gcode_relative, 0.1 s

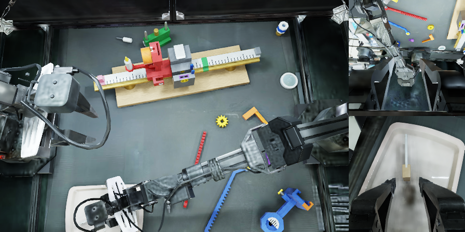R -213 214 33, -24 66 -71, 94 33 0, 34. L -45 163 381, -10 -63 -77, 99 -5 -9, 38. Camera -171 13 885, 27 -1 -96, -3 -100 0

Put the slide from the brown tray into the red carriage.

T1 G91 G1 X-0.6 Y1.8 Z-2.0 A0.0 B0.0 C0.0 S33.6
T2 G91 G1 X0.0 Y0.0 Z0.0 A0.0 B0.0 C0.0 S38.5
